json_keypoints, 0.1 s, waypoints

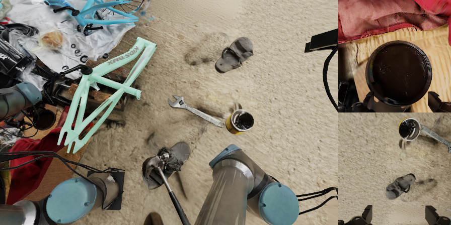R 374 -362 432, 49 -1 -87, 3 100 1, 88. L 321 663 13, 4 -3 -100, -86 50 -5, 88. Camera 86 7 762, 33 2 -94, 2 -100 -1
{"right": {"points": [315.3, -361.4, 536.5, 372.1, -416.0, 431.3, 375.1, -308.5, 432.1]}, "left": {"points": [315.9, 666.3, 133.2, 274.4, 690.3, 10.8, 367.1, 636.0, 16.0]}}

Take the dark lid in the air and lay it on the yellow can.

{"left": {"points": [312.7, 665.4, 133.4, 271.0, 689.6, 11.1, 363.7, 635.3, 16.1]}}
